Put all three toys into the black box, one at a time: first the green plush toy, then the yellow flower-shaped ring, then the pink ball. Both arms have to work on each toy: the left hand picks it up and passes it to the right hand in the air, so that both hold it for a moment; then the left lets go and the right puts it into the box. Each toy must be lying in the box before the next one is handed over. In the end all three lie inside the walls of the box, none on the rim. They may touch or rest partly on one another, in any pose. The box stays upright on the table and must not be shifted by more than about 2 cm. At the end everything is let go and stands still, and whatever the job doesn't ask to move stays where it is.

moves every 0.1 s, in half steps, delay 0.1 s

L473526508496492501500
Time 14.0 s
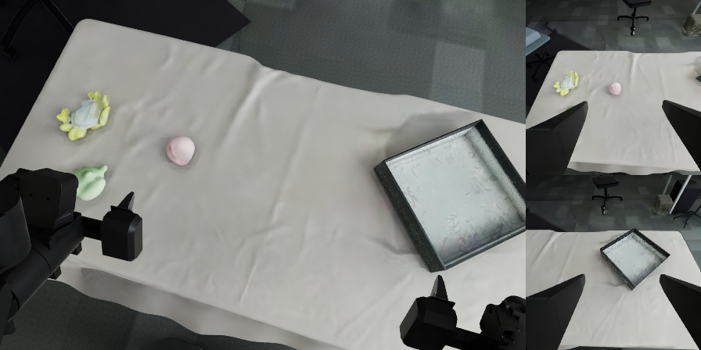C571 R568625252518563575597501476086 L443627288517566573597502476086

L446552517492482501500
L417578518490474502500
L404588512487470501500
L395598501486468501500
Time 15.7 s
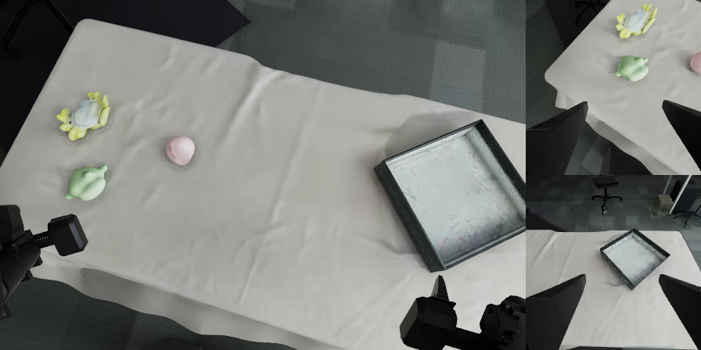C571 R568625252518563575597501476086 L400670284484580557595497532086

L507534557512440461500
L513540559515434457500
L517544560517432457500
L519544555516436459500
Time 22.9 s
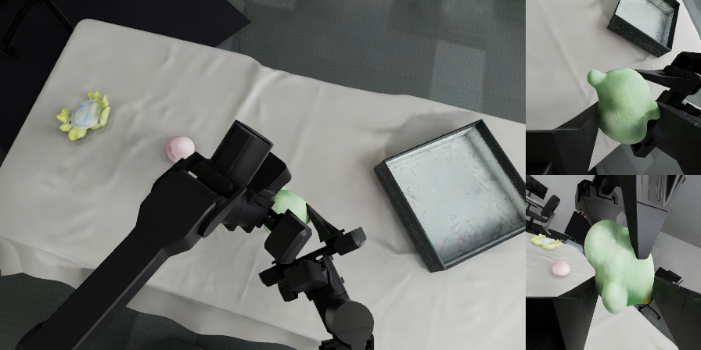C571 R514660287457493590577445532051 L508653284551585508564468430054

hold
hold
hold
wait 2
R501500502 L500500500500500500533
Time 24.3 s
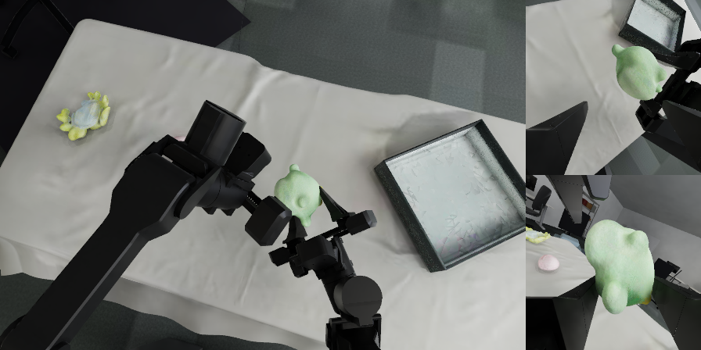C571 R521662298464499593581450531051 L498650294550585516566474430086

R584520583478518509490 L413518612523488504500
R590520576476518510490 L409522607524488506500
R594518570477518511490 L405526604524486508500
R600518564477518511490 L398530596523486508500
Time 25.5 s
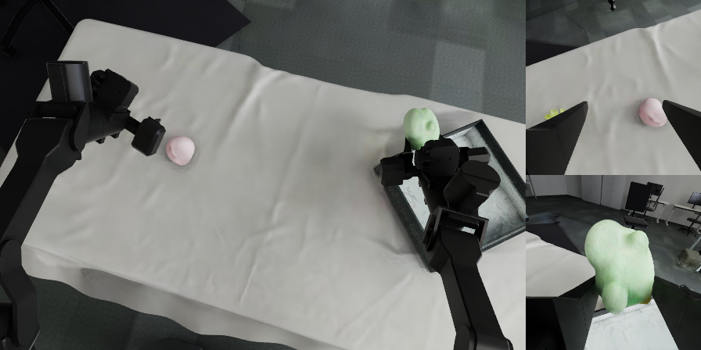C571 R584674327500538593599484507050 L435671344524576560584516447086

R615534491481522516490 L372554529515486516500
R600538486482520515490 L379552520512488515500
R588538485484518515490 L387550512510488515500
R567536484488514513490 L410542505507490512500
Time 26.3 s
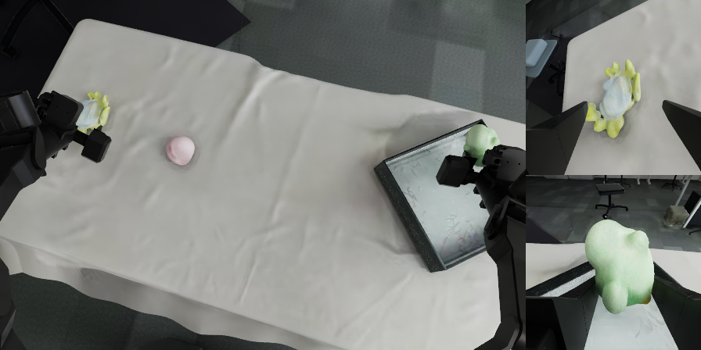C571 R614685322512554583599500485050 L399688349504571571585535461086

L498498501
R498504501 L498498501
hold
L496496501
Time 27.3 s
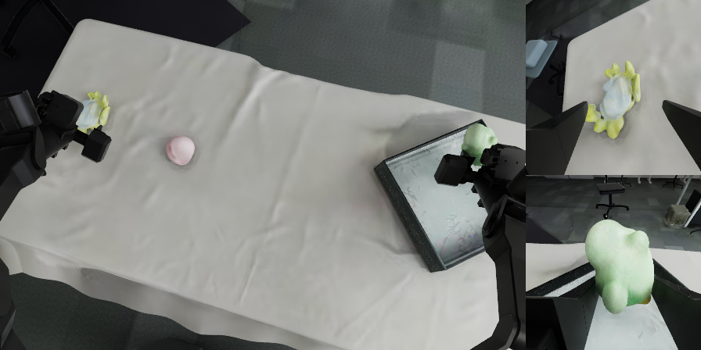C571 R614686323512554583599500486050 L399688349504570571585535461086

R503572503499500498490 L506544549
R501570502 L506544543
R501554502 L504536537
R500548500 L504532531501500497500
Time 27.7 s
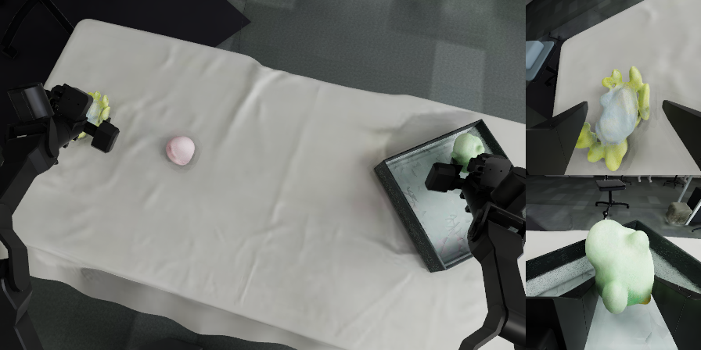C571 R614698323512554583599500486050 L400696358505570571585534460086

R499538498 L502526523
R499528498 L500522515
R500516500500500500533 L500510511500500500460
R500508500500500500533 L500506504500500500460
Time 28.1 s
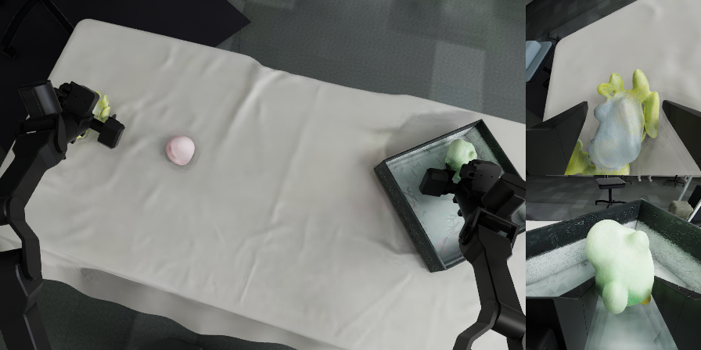C571 R614705323512554583599500486051 L401701362506569572586533460079

R500504500500500500530 L500504500498500501460
R500500500500500500509 L501506497498500501460
L499502498500500500460
L499504498500500500460
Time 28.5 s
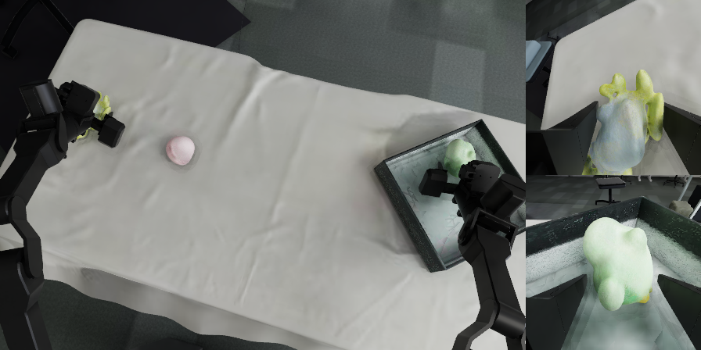C571 R614705323512554583599500486083 L401701363506570572586533460061

hold
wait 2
R500470496 L520480496497498493490
R499442492 L543456494495498487490
R497408488 L581444487490494476490
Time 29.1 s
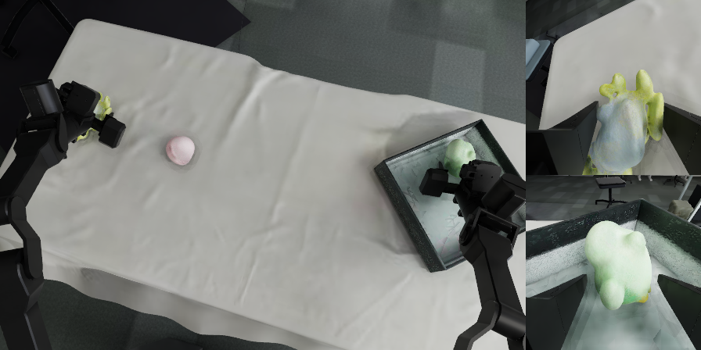C571 R613700322512554583599500486083 L404699362508571570587528460061

R498388484 L606436484489492468490
R445406492511506523500 L625442474485490461490
R396432502525512548500 L633448467480490461490
R361464503527512564500 L632452459478488461490
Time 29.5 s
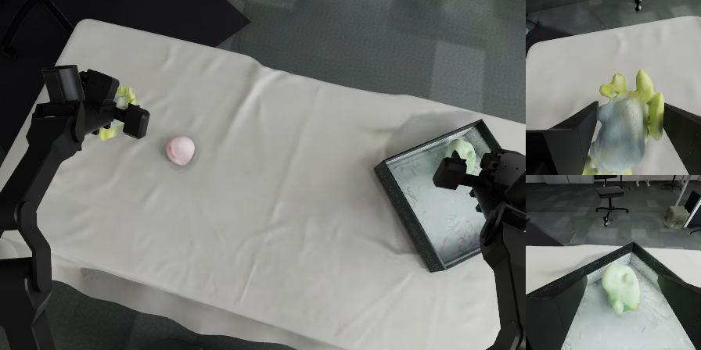C571 R604682322509548587597515482083 L428687357521575563594503465061

R360468493526508567500 L632452452476486460490
R366468477526506567500 L631454444473486463490
R367472468523504568500 L628456439471486464490
R368474455519502570500 L624456432470484467490
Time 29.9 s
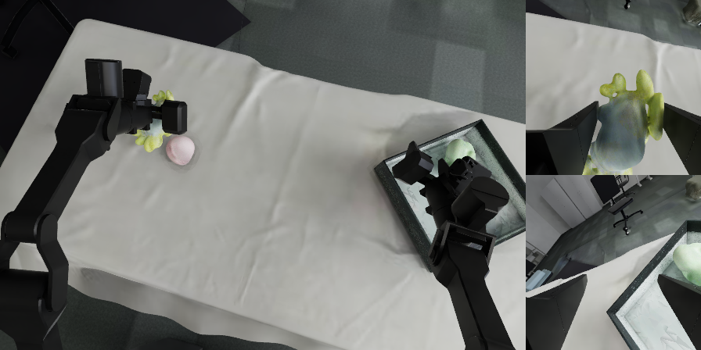C571 R579676320498535594581555482083 L451679349533578553594477476061

R374474447517500571500 L621458425468484468490
R377476434513496572500 L615458416465482471490
R383476426511492573500 L611460411463482472490
R389476415509490572500 L606462403462482474490
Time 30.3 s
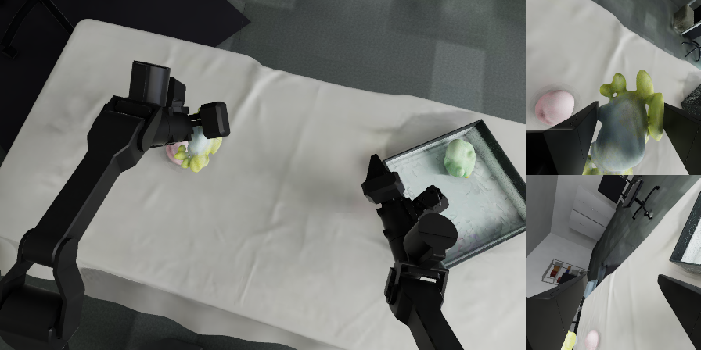C571 R553671309485519597545588489083 L475671334543581540589455496061

R396476410506488571500 L600460398461482477490
R405474400502484570500 L593462392459480482490
R411474393502482570500 L587460388457478485490
R424478394498482565500 L577464390458480486490
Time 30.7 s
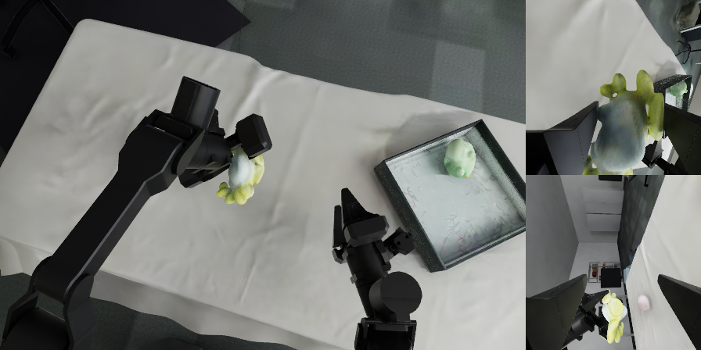C571 R532664291472504596499600495082 L494664313550583524581445522061

R434476399496482560500 L565464393461480488490
R450480410496484549500 L548472410467484494490
R460484419495484543500 L538476427473486496490
R478490455497490525500 L521486460486492497490
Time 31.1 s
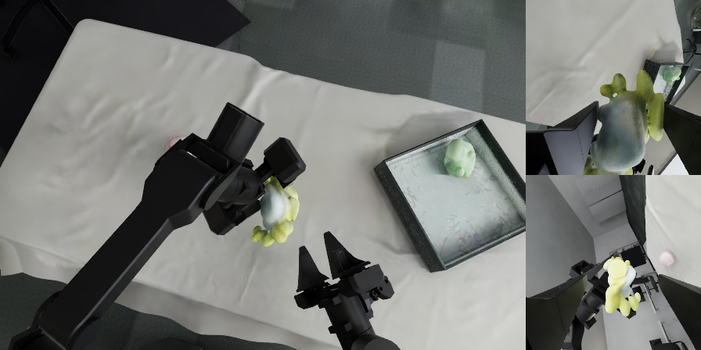C571 R519659272463492592461592492082 L507658294553584509573449546061

R494498485499498509500 L506492489
L499496503
L499496503
hold
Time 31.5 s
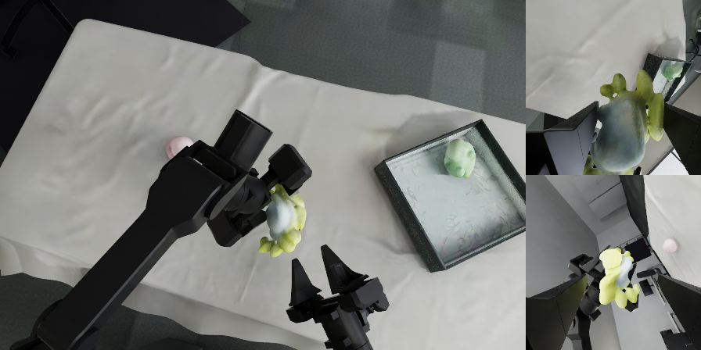C571 R517658268461490592455589491082 L508656291554584507571450550061

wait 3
R497494525507500491500
R495488547513502480500
R490484556514502482500
R485488549509502490500
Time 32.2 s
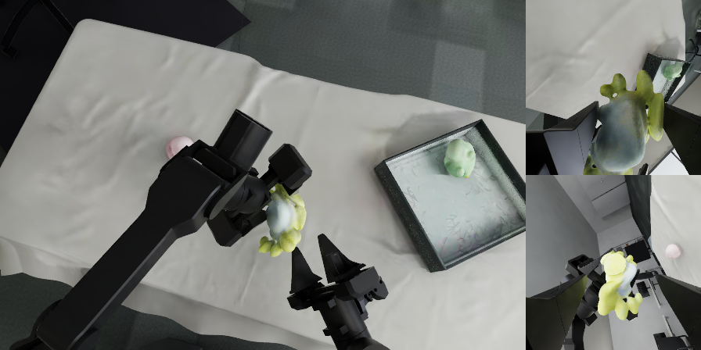C571 R517657274461488591462592496082 L508656291554584508571450550060

R484492541
R486492536
R489494526
R491496521
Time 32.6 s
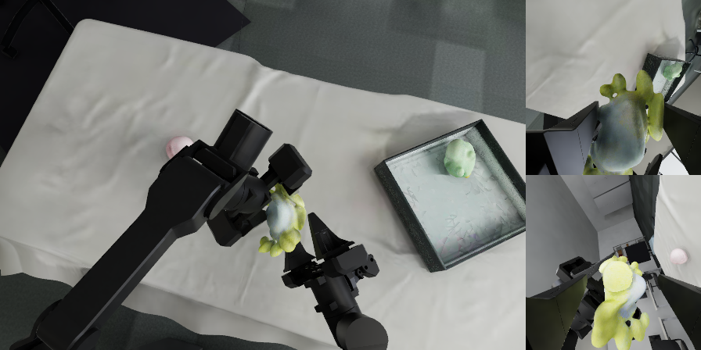C571 R514656282461487591464593498082 L508656291554584508571450550060

R496496512502500499460
R498498505502500499460
R501498502500500500460
R499498503500500500460
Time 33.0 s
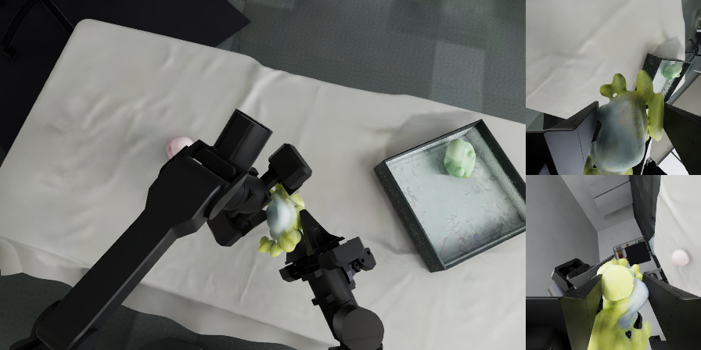C571 R513656284461487591465594498042 L508656291554584508571450550060

R500498500500500500463
R500498500500500500465
R500498500500500500465
R500500500500500500465
L500500500500500500526
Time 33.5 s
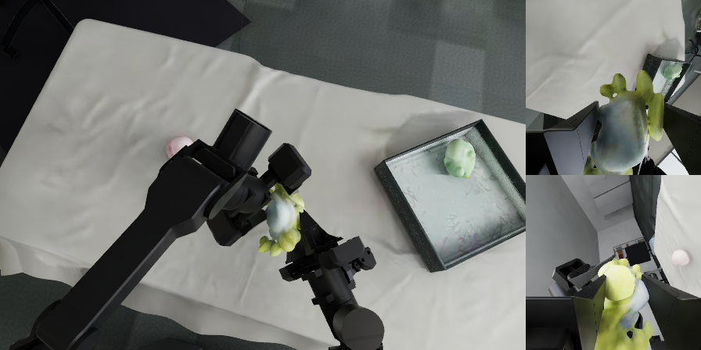C571 R513655284461487591465594498036 L508656291554584508571450550060

R503500501 L500496500500500500526
L498498501500500500525
R503500501501502497490
R526510496499506487490 L482484503498496501500
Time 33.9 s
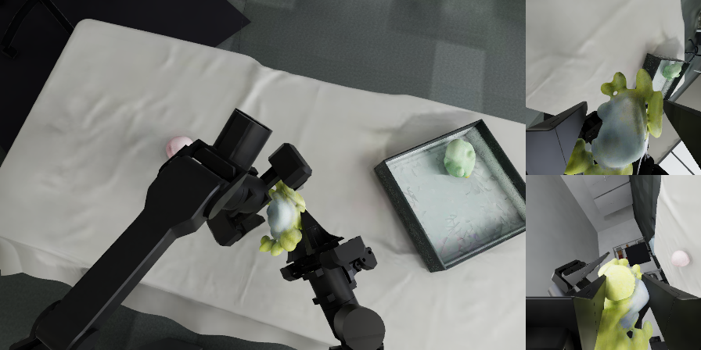C571 R513656284461487591465594498036 L508656291554584508571450550087

R552516495498512477490 L468466506496494501500
R579522531494520462490 L447466529491478499500
R587524569494524451490 L435476549486466497500
R598520590491526443490 L428500567480452497500
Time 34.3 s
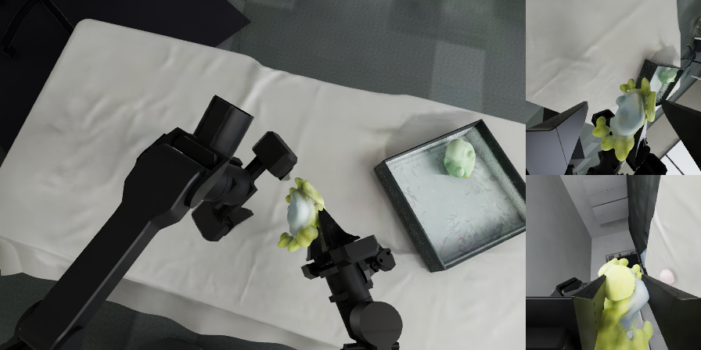C571 R524659287468497595484599497036 L501650295553584510566452558086

R601518592488524442490 L430516573479446495500
R606512589485520441490 L430534575476444494500
R608510584483518440490 L430540575478446494500
R617506572478516440490 L430546573480446493500
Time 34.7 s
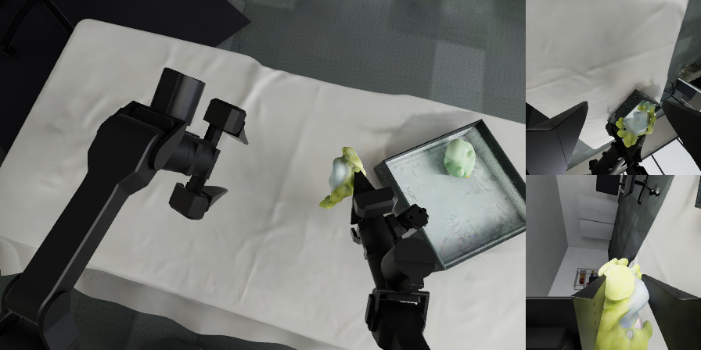C571 R545663305484516597523597488036 L486655309551585516538461584086

R624504563476514439490 L430548568480448493500
R628504546471508438490 L428552563480448493500
R634506533467506438490 L428556558480450493500
R636512513463502439490 L426560553482452492500
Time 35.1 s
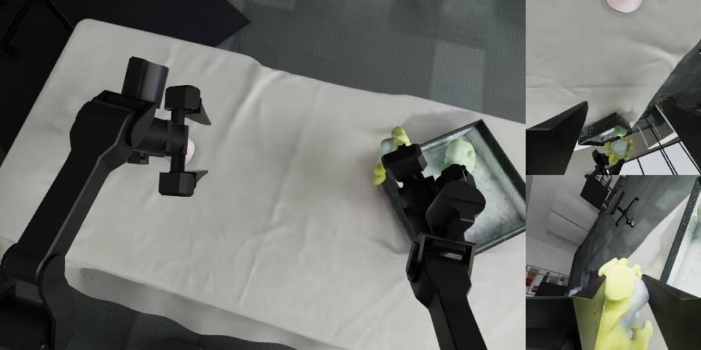C571 R570665316501537593559575470036 L471665322547585523503473596086

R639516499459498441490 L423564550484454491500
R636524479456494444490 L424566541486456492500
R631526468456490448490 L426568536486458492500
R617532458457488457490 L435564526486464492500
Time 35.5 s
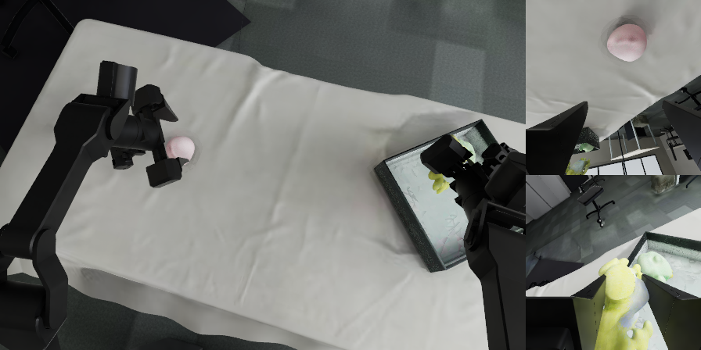C571 R597669314516559579583535457036 L456678331543586528471484594086

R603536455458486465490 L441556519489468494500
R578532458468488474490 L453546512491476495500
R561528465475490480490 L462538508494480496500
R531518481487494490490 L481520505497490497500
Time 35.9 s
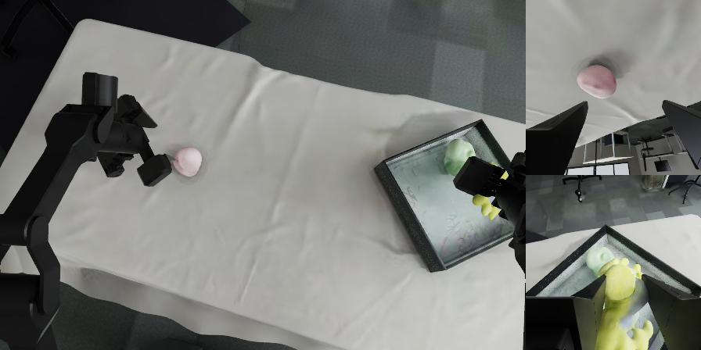C571 R617675305524573564592504461036 L445688334540586531451491587086

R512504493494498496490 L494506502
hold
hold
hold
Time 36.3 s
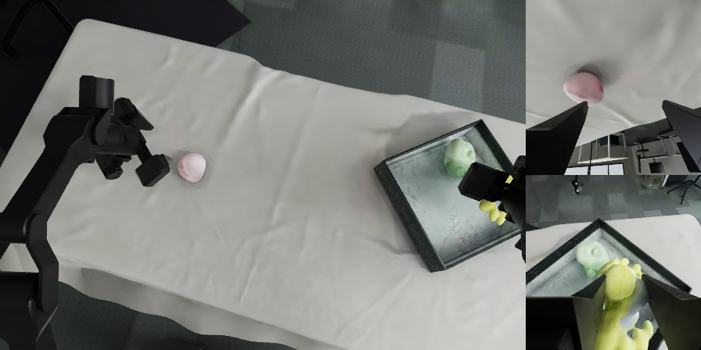C571 R619676304524575561593500463036 L443690334540586531449493586086

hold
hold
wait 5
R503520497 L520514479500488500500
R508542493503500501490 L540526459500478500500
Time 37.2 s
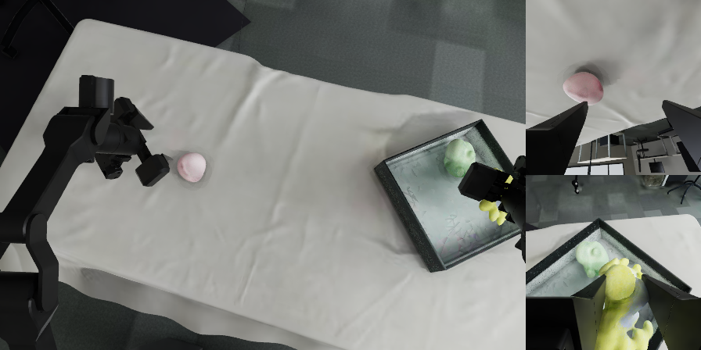C571 R619677304525575562593500463036 L444690334540586532448492585086

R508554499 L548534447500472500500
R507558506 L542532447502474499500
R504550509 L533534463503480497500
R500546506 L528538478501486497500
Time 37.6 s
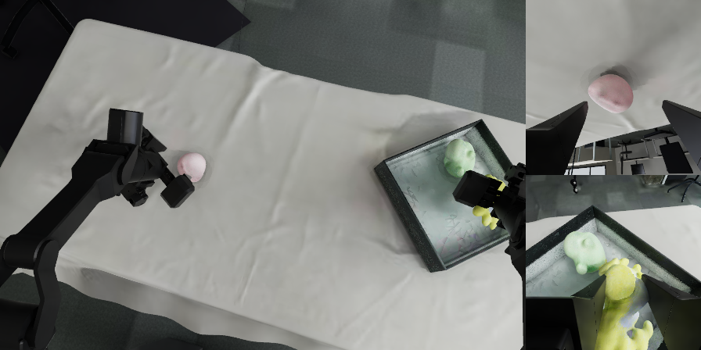C571 R621687304525574562593501462036 L452696324534586539435492575086

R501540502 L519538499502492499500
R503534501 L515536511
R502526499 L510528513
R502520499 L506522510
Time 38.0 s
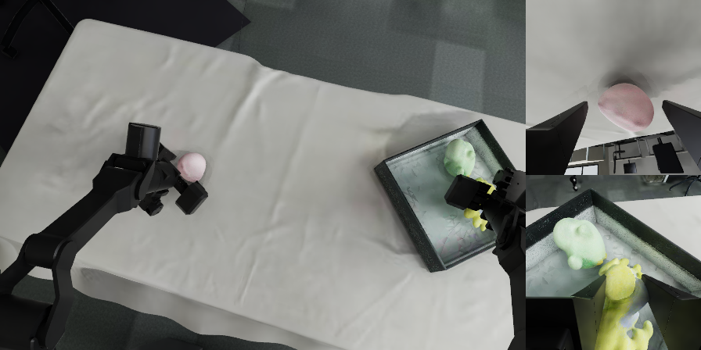C571 R620694304524574562593501462036 L456703323532585541431491572086

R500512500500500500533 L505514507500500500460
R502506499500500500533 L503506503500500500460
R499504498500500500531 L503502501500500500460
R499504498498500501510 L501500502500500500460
